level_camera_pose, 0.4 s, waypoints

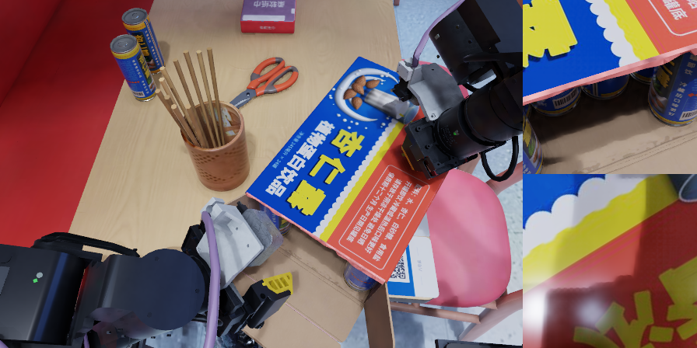R 195 429 279, -14 94 31, 91 0 41, 0. L -14 428 138, 73 51 45, 55 -4 -84, 62. Camera 581, -4 86 51, 100 5 0
R549607320486594531591500541000 L496607284573551545555496416062

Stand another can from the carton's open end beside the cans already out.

L511621279585544528537487408061
